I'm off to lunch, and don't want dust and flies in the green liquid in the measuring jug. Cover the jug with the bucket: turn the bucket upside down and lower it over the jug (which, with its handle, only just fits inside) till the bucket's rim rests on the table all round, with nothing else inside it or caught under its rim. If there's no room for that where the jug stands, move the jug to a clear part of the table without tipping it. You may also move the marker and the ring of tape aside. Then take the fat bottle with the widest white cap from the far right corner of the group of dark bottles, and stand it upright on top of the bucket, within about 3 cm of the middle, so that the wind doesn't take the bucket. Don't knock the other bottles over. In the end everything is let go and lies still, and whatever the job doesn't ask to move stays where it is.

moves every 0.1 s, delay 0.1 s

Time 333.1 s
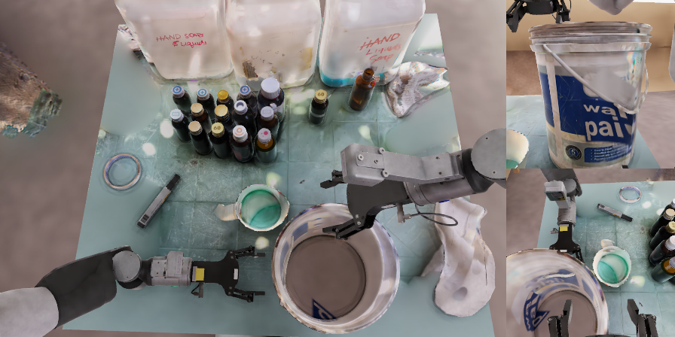C569 R521649292429570498502505600069e627612238 L493698270599515498498499400068e387628239

R504489499501500502500
R509490496501500504500
R513492495500501504500
R513493495500501504500
R513493495500500504500
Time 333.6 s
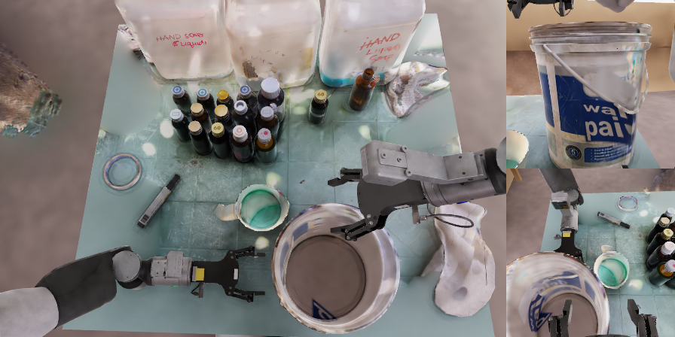C569 R524644290425566498502504600070e628609233 L493698270599515498498499400069e387628239

R513493495500500504500
R511494497501501503500
R511495496501501503500
R511493495500501504500
R513493495500501505500
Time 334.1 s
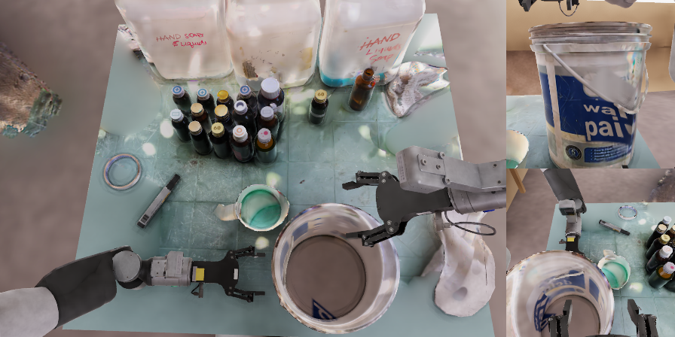C569 R529640288421561499501503600070e630604225 L493698270599515498498499400069e387628239

R513493495500501505500
R513495495500501504500
R512496495500501503500
R511496495499500503500
R507499497
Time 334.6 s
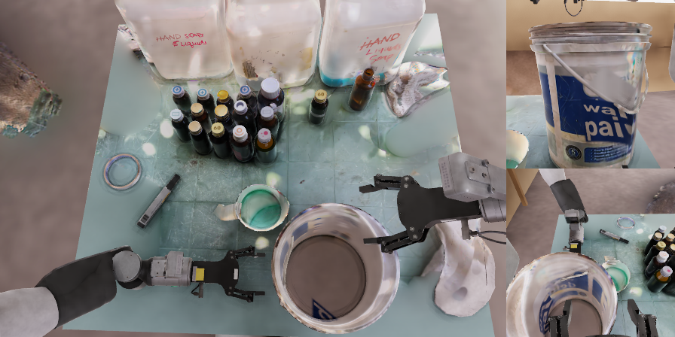C569 R534636285415553500501502600070e631598216 L493698270599515498498499400069e387628239

R507499499499501502500
R507498497
R508498497500501502500
R507498497
R507499497499500502500
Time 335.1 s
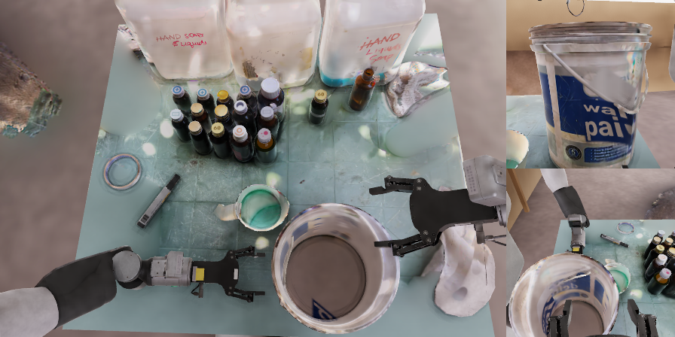C569 R537634283413550500501502600070e631595212 L493698270599515498498499400069e387628239

R506498497
R506499498499501502500
R505499498
R505500498499501501500
R505499498500500502500
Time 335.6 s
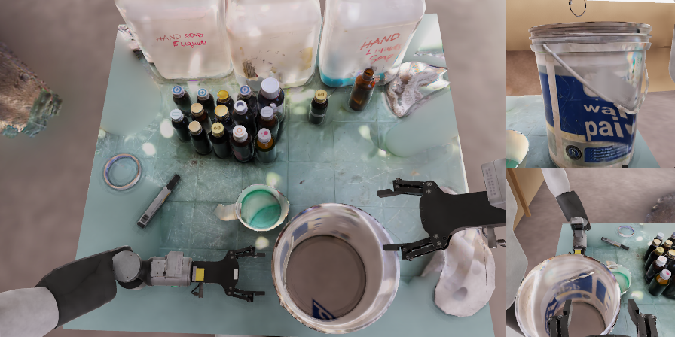C569 R539632282412547500501502600070e631593209 L493698270599515498498499400069e387628239

R505499498
R505499498499501501500
R505499498499501502500
R505499498
R506499498499500501500
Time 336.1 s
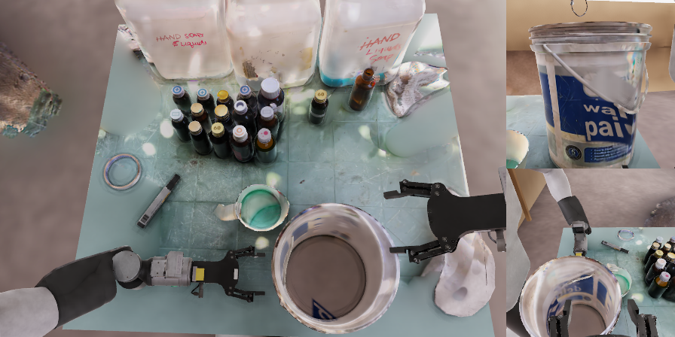C569 R541631281410544500501502600070e631591207 L493698270599515498498499400069e387628239

R505499498500500502500
R504500499
R503501499
R502501500
hold
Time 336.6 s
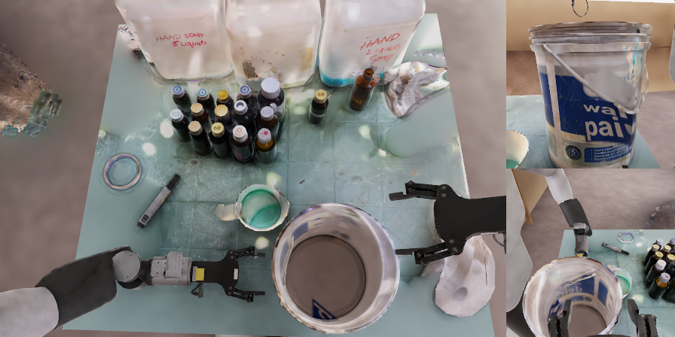C569 R543630280409542500501501600070e630589205 L493698270599515498498499400069e387628239

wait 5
R513490494500500506500
R527480487501500512500
R536480487501502513500
R536480487500502513500
R521489493500502507500
R508500499
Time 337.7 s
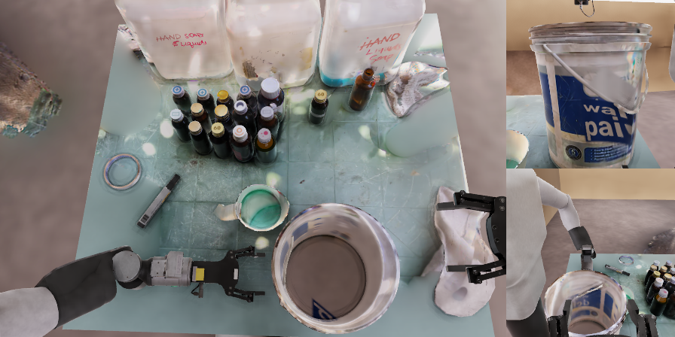C569 R555620274403523501501500600070e628584198 L493698270599515498498499400069e387628239

hold
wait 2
R501505503e501502504
R505518511501501501500e505507513
R509537520501502502500e508515526
R511557524501502503500e510525536
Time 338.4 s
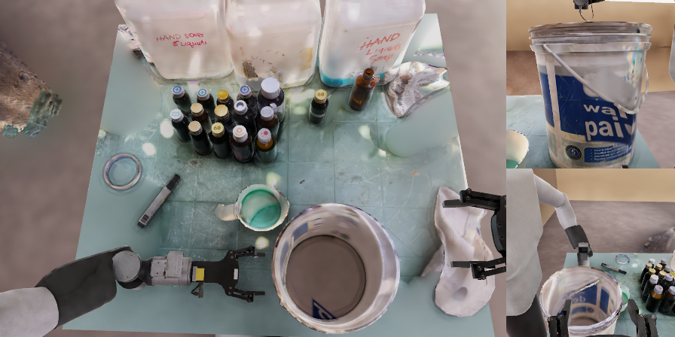C569 R558625277402522503503498600070e628586201 L493698270599515498498499400069e387628239

R509576521500502503500e509535541
R505592512498502503500e505544542
R499599498498501503500e500550539
R493599484498499503500e495553533
R488593470496498503500e491553524
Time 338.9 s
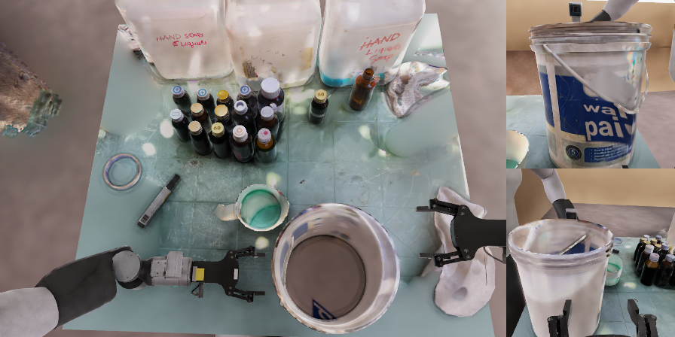C569 R561666282402517506505496600070e631603218 L493698270599515498498499400069e387628239

R485580464496498503500e489548515
R486559466497498502500e489538508
R490536476498498501500e492523503
R495514490e497510501
R498503499
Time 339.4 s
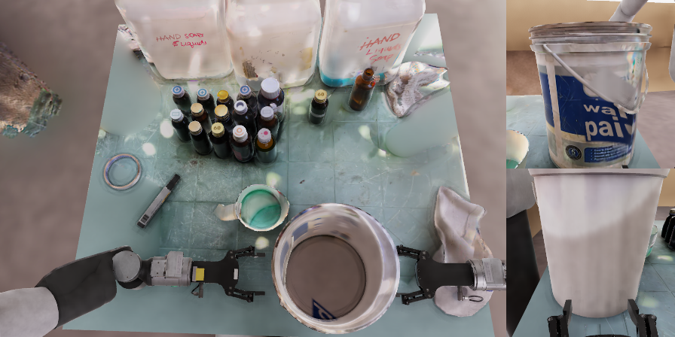C569 R556696269401514502502500600070e627622225 L493698270599515498498499400069e387628239

hold
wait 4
R497500501 L506499501
R494500501 L511499501
R492498500 L513498500
R492498500 L511498501
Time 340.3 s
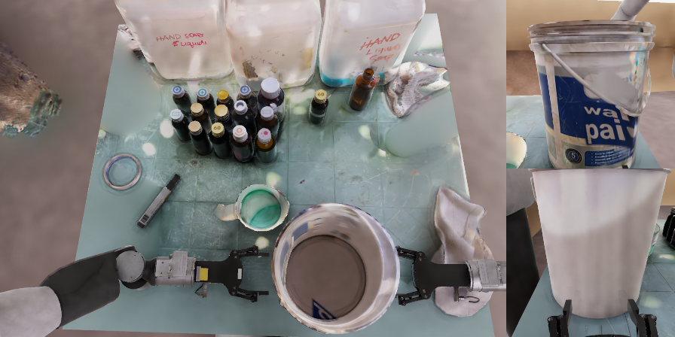C569 R554697269401514502502500600070e627622225 L496698270599515499499499400069e388628239

R493498500 L510498501
R494499501 L510498501
R496499501 L508498501
R495499501 L507499501
R494498501 L506499501
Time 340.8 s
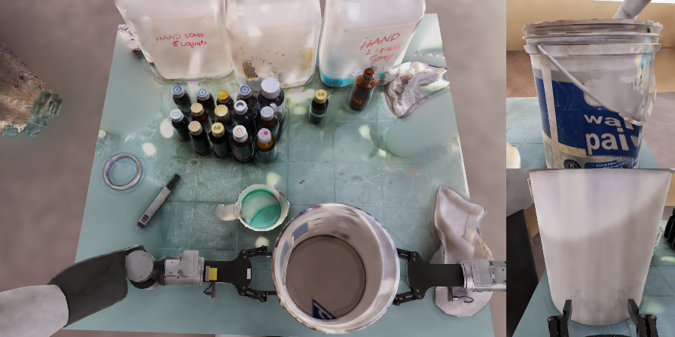C569 R552697269401514502502500600070e627623225 L500697270599515498499499400069e389630240

R494498501 L507499501
R495498501 L506499501
R495498501 L506499501
R494498501 L505499501
R495499501 L506499501
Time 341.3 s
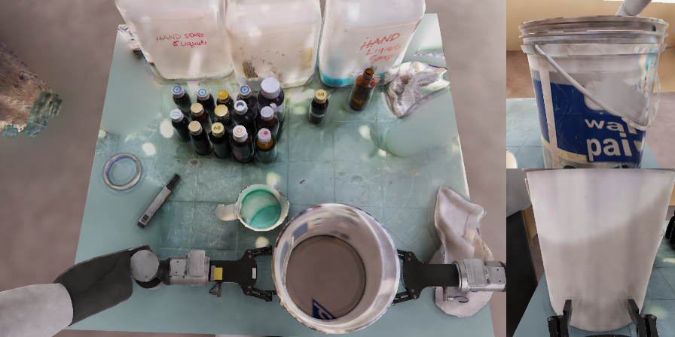C569 R549697269401514502502500600070e627623225 L503697270599515498499499400069e390631241

R495499501 L506499501
R495498501 L506498501
R495498501 L506498501
R494498499 L506498501
R493498498e499504496 L508497501
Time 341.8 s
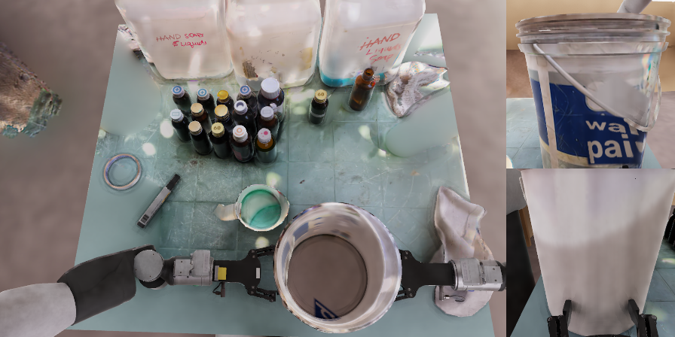C569 R548697269401515503503500600071e626623225 L504698270599515499499499400070e390632241

R491497498500500502500e499505496 L509497501
R491497498 L509496500
R490497497 L508496500
R491497498 L508495500
R491496498 L508495500
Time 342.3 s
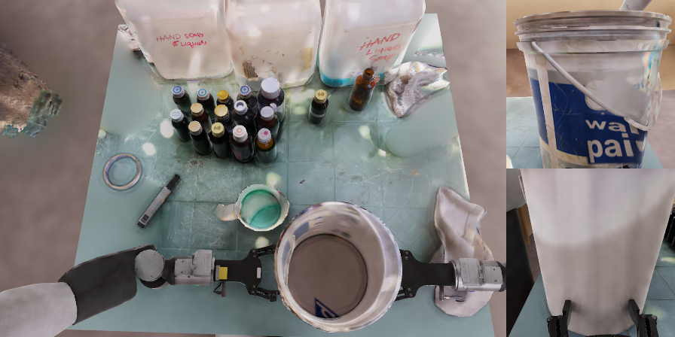C569 R548697270401516503503500600071e627623224 L505698270599516499499499400071e390631241

R491496498 L508495500
R491497498 L508495500
R491497498 L508495500
R491496498 L508495500
R491496498 L508495500
R491489498 L507488500501501498500
R491482499500498502500 L506480501501502498500
R488464503501498502500 L503462505502502498500
R487451507503498502500 L500448508503502498500
R485444509505498503500 L498440511505501497500
R483443510505498503500 L497440512506501497500
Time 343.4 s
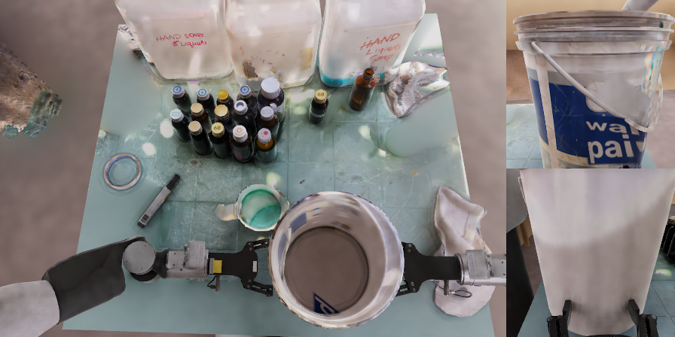C569 R546685272401516503503499600071e629615222 L503686273599517498498500400071e386625240

R482450513509498502500 L495448515510502498500
R481458516513498502500 L494455517513502498500
R480467517517498502500 L494465518517502498500
R480472518519498501500 L493470519520502498500
R480474519520497502500 L493474520520502498500
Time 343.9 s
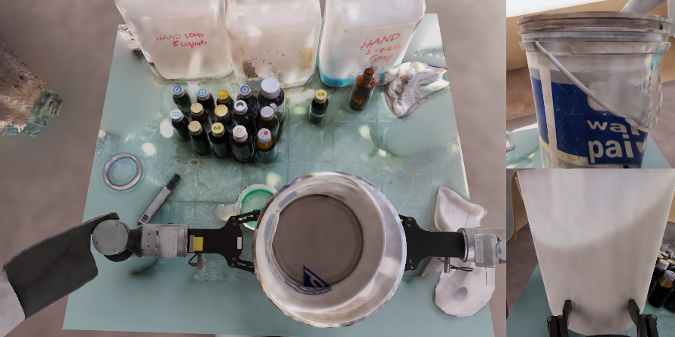C569 R541667281402516507503479598071e631608221 L498667283599516501498521402071e382615236

R479473520521497503500 L492476521520501498500
R479474520520498503500 L492476521520501498500
R479474519520498502500 L492476521520501498500
R479473519520497502500 L491476522521501499500
R479473518520497503500 L491476521520502499500
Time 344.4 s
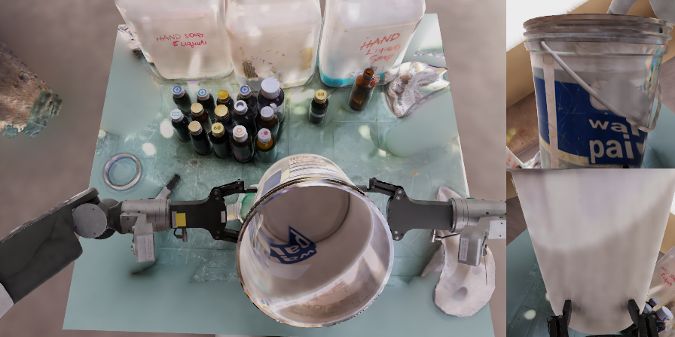C569 R535658294402515511502447585071e630611224 L491658294599514506498553415071e381612235

R480476514521497502500 L493478517520502499500
R482479511520498502500 L495480513520501499500
R485482504520498502500 L497482506520502498500
R486483498519497503500 L498484501520502498500
R486485494518497502500 L499487499519502498500
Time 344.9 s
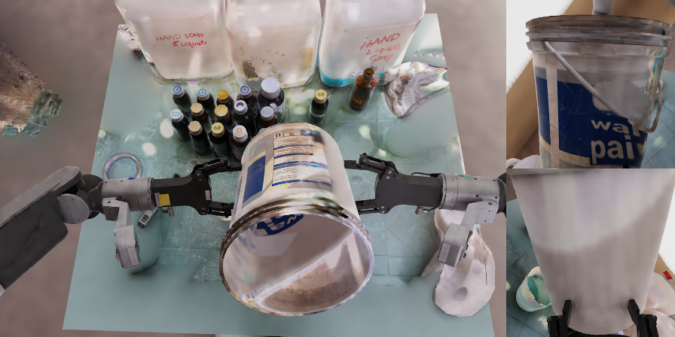C569 R529650302402511515500420560071e628615227 L486650302599511510497580440071e381612235

R486485494519497502500 L499487498519502498500
R486486493519497502500 L499486497519502498500
R486486493519496502500 L498487497519502499500
R486487493519496502500 L498487498519502499500
R487487494519497502500 L499486498519502498500
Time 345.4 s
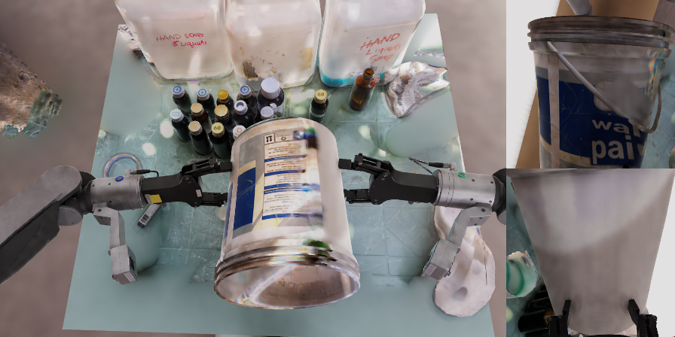C569 R526645303402506517499404528071e628618226 L483645303599507511497596471071e380612233

R487487493518497501500 L499487499519502498500
R487487493518497501500 L499487498519502498500
R486489492519497501500 L498488497519502499500
R486491491519496501500 L498489496519503499500
R486492490518495501500 L498490496519504499500
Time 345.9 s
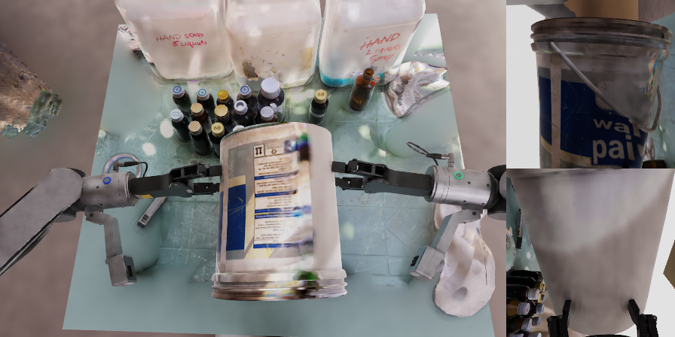C569 R523640303401501516497400493071e627622226 L480641303599502510497600506071e380612232

R486492491518495501500 L498490495519504499500
R487492491518495500500 L498490495519504499500
R487492491518496500500 L498489495519504499500
R487492491518496500500 L498489495519504499500
R487492491518496499500 L498489495519504499500
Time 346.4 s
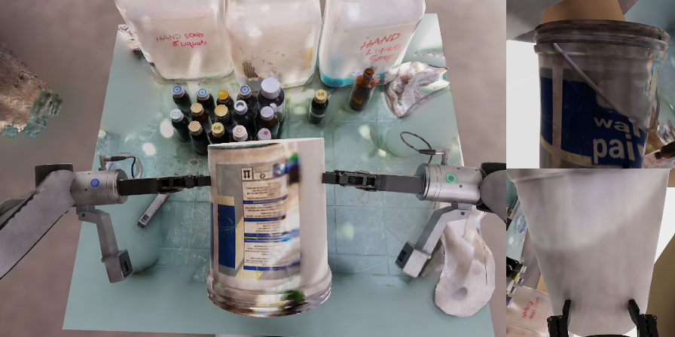C569 R519638301401499510497408460071e625626227 L476639301600501505497592539071e380611231

R487492492519496499500 L498488495520503499500
R487492492519496499500 L498487495520503500500
R488492493519496499500 L498488495519504500500
R488492494519496499500 L499488495520504500500
R489493496519497498500 L499490496520504500500
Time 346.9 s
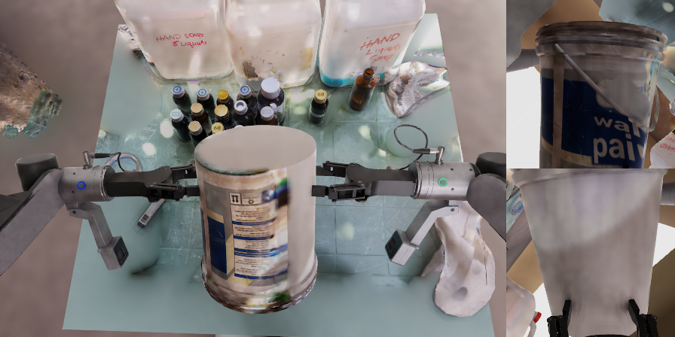C569 R515636299400501505496427432071e624628229 L472636300600502502497574568071e379610231

R489494496518497498500 L499491497519504501500
R492496496511498499500 L502493497511503500500
R492498497510498499500 L502493498511503500500
R491500498513497498500 L501495499514503501500
R491499498511497498500 L502493500512503500500
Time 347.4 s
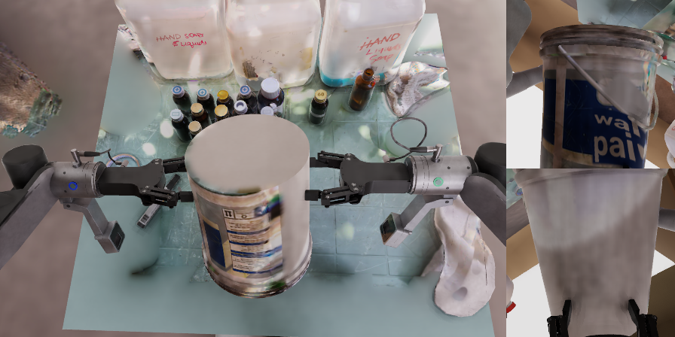C569 R512634300400504503496448415071e623629231 L470635300600506499498554584071e379609230

R492499498510498498500 L502494499512503501500
R492499498512498498500 L502494499515503501500
R492499497512498499500 L502493498513503500500
R491499498512498498500 L502493498513503501500
R491499498513498497500 L502494498515503501500
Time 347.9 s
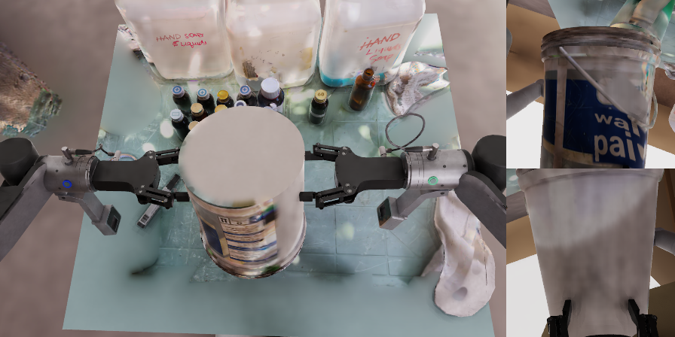C569 R511634301400508502496468405071e622629234 L468635301600510499498534594071e379608230

R491498498512499498500 L502493498513503500500
R491498498512499499500 L503494497512503501500
R491499499513499498500 L502495498514503502500
R492498499510499499500 L503494497512503501500
R493497499507499499500 L504494496509502500500
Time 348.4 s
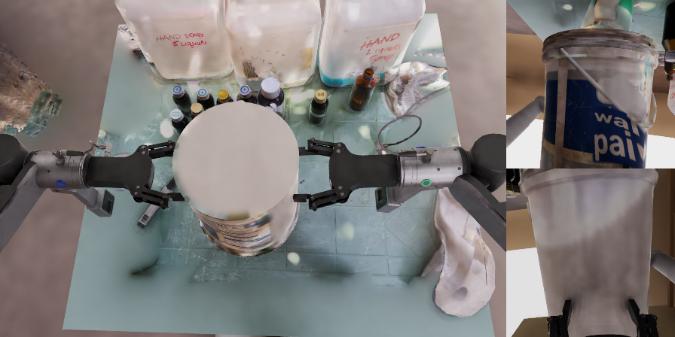C569 R509634301401513503496490401071e622629235 L466635303599515500498512599071e379607230

R494498499507499499500 L505495496508502500500
R494497498504500500500 L506495496505502499500
R495497497 L506496495502503499500
R496498497 L507496495501503499500
R496498498 L507496495501502498500
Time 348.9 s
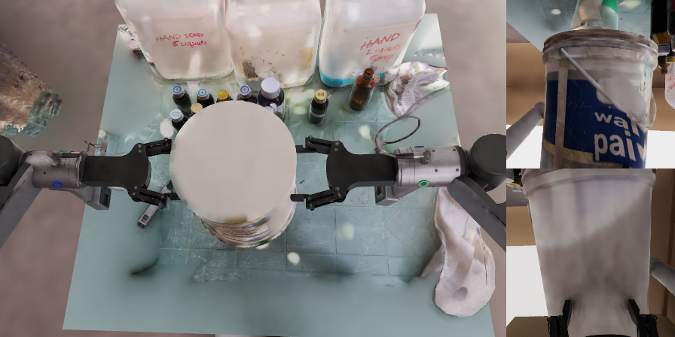C569 R508634302401515504496497400071e622629236 L465635303599516501498504600071e379606229

R496498498 L508495495501502498500
R496498498 L508496495
R496498498 L507496495
R496498498 L507496495
R498504498499499501500 L509502495499503499500
R499510498498499501500 L510507496498503498500
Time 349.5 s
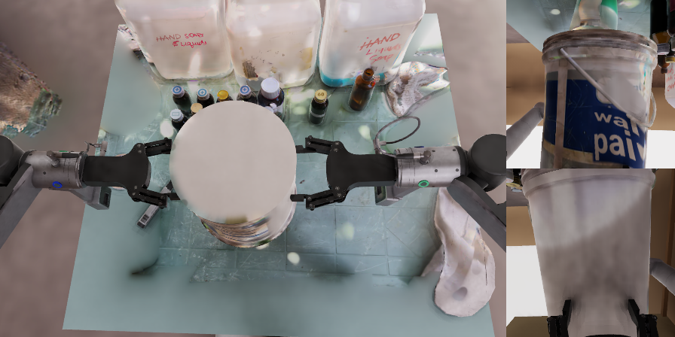C569 R508634302401515504496497400071e622629235 L465635303599516501498504600071e379607229

R500514498497499501500 L511512495497503498500
R499513497496499501500 L511512495498503499500
R497513497497499501500 L509511495499503499500
R495513497 L507511494499503498500
R495514496 L506512494500503498500
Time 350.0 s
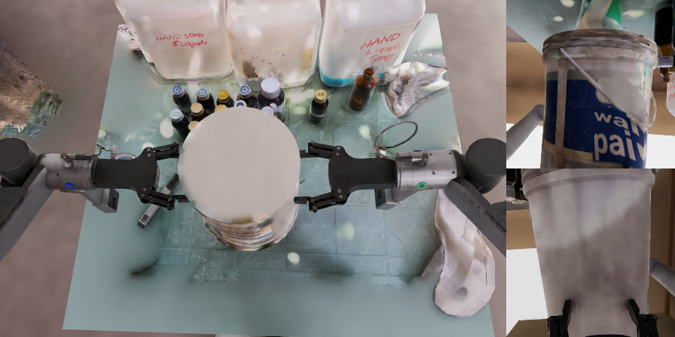C569 R509641302401515503496493400071e621630235 L466641304599516500498507600071e379609231

R495514496 L506513494
R495513496 L506513494
R494513496 L506513494499502499500
R494513496 L506513494
R495510497 L506509494
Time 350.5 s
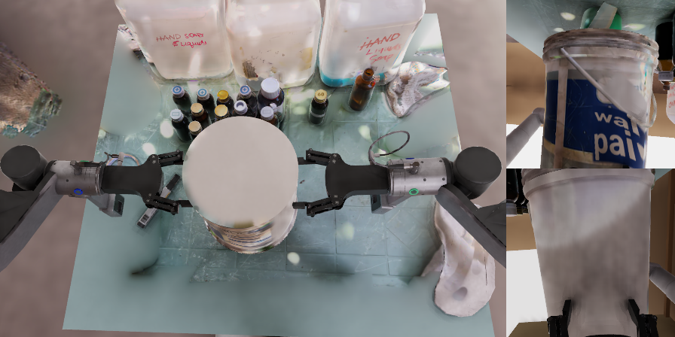C569 R509648302401515503496493400071e620632235 L466648303599516500499508600071e380612232

R495510497 L506509495500503498500
R494511497 L506511495500503498500
R494513496 L506513494
R494512496 L506512494
R494510497 L506510495
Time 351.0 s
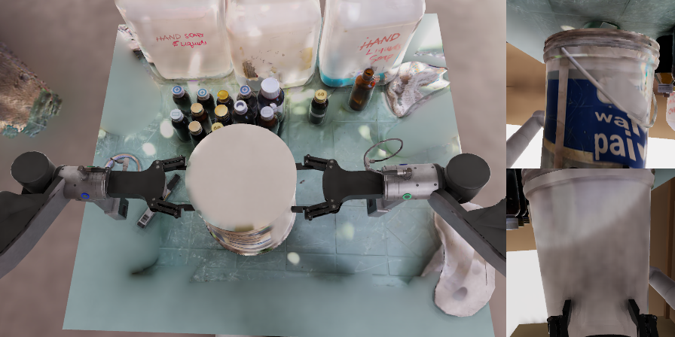C569 R508655302401515503496493400071e619634235 L465655303599516500499509600071e381614234

R494509497 L506509495
R494508496 L506508494
R495507496 L506507494e501500505
R495506497 L507506495e501499505
R495505498 L507504496
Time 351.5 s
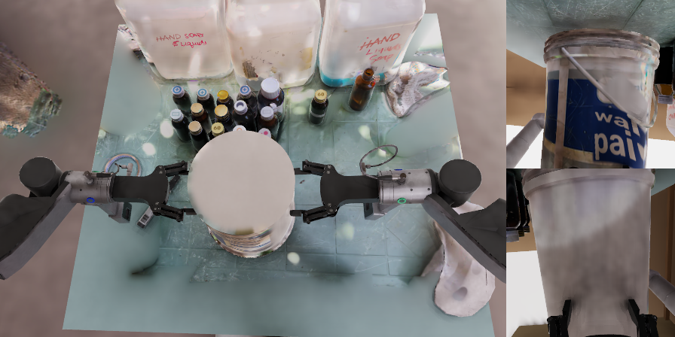C569 R508660302401515503496493400071e618636235 L465661303599516499499509600071e382615235

R495502497 L507501496
R495502497 L507501496
R495503497e500497505 L507502496
R495504497e500497505 L507503495
R496502497 L508503495
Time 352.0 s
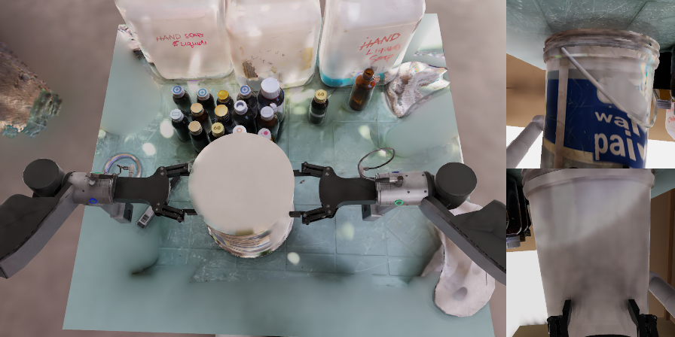C569 R508663302401515503496493400071e618636236 L465663303599516500499509600071e382616236

R496502497 L508502495
R495502497 L507503495
R495502497 L507503495
R495502497 L507503495
R495502497 L507503495
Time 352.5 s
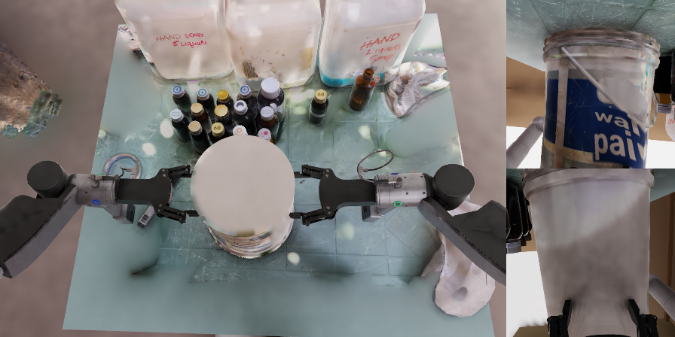C569 R508666302401515503496493400071e618636236 L465665303599516500499509600071e383617237

R495502497 L507503495
R495503496 L507504494
R496503496e500497504 L507503494
R495503496e500497505 L507503493e501498504
R496502495 L507503493e500497504
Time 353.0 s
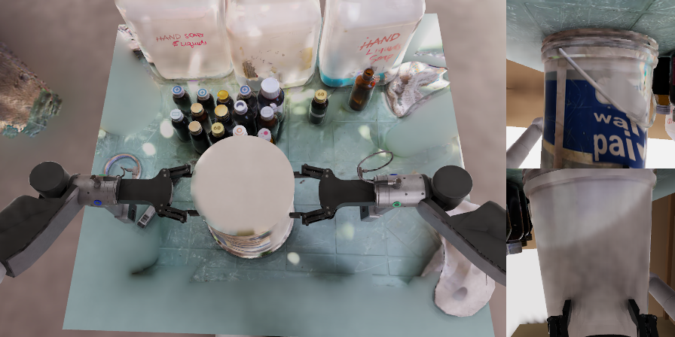C569 R508666303401514503496494400071e617636237 L465666304599515500499508600071e383618238

R495502495 L507503493
R495502495 L507502493
R495502495 L507502493
R495502495 L507502493
R495502495 L507502493
R495502495 L507502493
R505495499 L497496496
R514489502 L487489500
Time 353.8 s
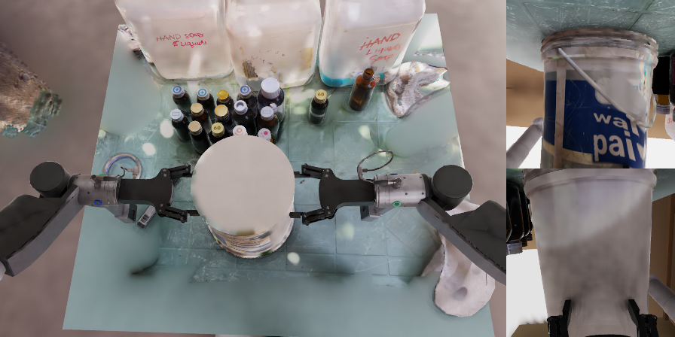C569 R508666302401514503496493400071e618634236 L465666303599515499500508600071e383616238

R521475500499505500500 L481478515501494500500
R524466495500511500500 L479470527501485501500
R525465487500511500500 L480467526501484500500
R525466485500511499500 L480467525501485500500
R525466486500512499500 L480468525501484501500
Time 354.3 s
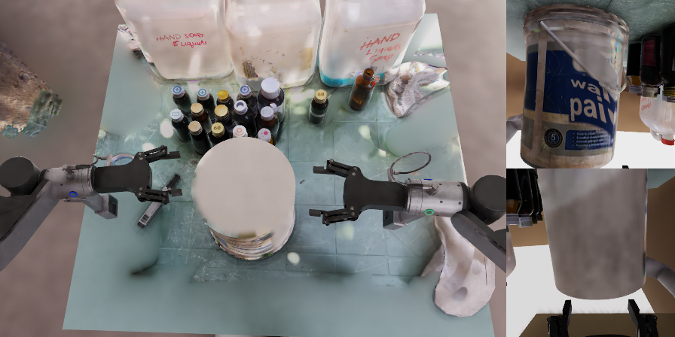C569 R518652300402512515484492402071e626621227 L456655312598514515483509598070e380610233

R524466485500512499500 L480467525501484501500
R515482490499506498500 L489479513501491500500
R505497495 L497491504
hold
hold
